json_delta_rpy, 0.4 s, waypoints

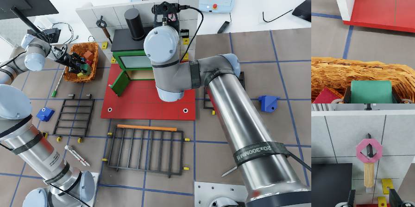R 669 -140 394, 77 -1 -64, 0 -100 1, 46. L 723 425 98, 9 -46 -88, -99 -16 -1, 50. Camera 160 -198 895, 37 18 -91, 7 -98 -16

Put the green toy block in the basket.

{"right": {"position": {"x": -0.1, "y": 0.0, "z": 0.0}}, "left": {"position": {"x": 0.0, "y": 0.0, "z": -4.4}, "rotation": {"roll": 0.0, "pitch": 0.1, "yaw": -0.1}, "grip": 0.10}}
